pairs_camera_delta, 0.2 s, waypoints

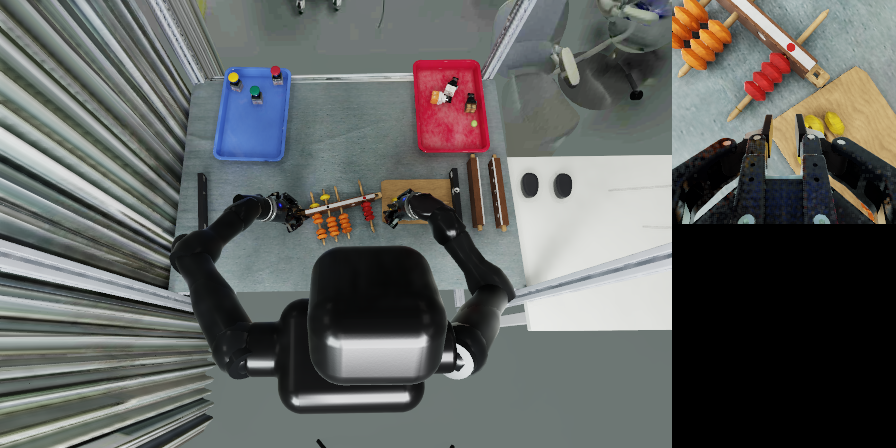R 169 -44 1234, -35 3 94, 55 -80 23, 24. L -106 -31 1301, 61 7 79, -26 -92 29, 21. Camera 1247, -2 -30 -96

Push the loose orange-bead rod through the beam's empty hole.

R: position x=+13 y=-13 z=+5 rotation rx=-0.6 ry=-1.7 rz=-8.9 grip=+1 | L: position x=+0 y=+0 z=+0 rotation rx=+0.0 ry=+0.0 rz=+0.1 grip=-21
